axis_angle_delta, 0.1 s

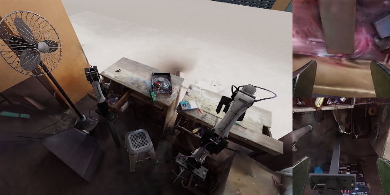R 275 -445 311, 48 1 -88, 0 -100 -2, 87. L 180 632 -69, 39 9 -92, 15 -99 -3, 71. Camera -389 -285 982, 57 37 -74, 54 -84 0

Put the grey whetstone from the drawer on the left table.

right position: 0.0 0.0 0.0
left position: 3.8 1.6 0.9; rotation: 0.57 -0.79 0.21 7.5; gripper: 7.2
